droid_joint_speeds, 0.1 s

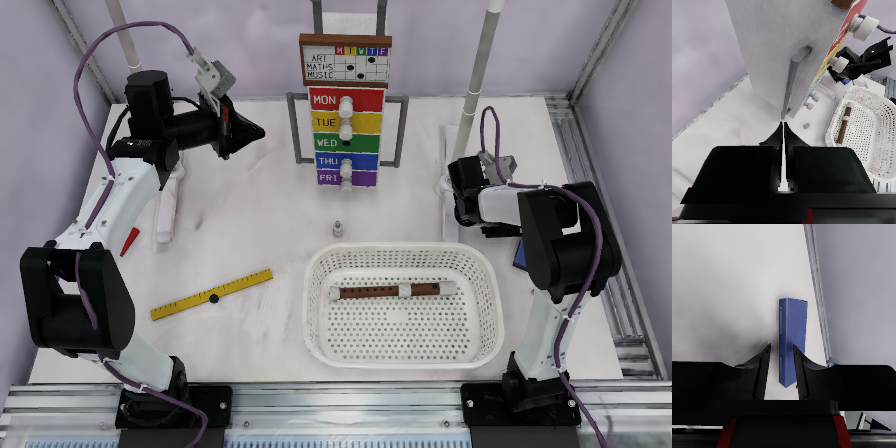R joints 11 109 56 -17 50 12, 350 -368 28, 35 -72 -60, -33 -70 64, 34. L joints -3 91 74 -6 54 13, 423 151 269, 50 -83 -24, -84 -54 10, 0. Camera -175 0 944, 51 2 -86, 0 -100 -2

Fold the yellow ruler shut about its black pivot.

[0.05, -0.09, 0.10, -0.22, 0.03, 0.07, 0.62, 0.03, -0.16, -0.13, -0.23, -0.30, -0.30, 1.00]
